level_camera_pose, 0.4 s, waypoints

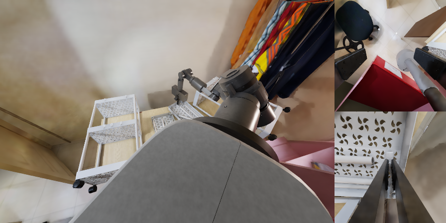R 111 807 778, 1 100 0, -65 1 76, 4. L -644 564 -102, -3 100 4, 59 -1 80, 94. Base. Head -53 52. Camera 843, 0 77 64, 100 0 0
R528702445501600500435501576004 L339641225497600504559499580094 B500500500 E500500

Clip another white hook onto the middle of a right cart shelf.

R529668444499600499455501589000 L339641225497600504560499580094
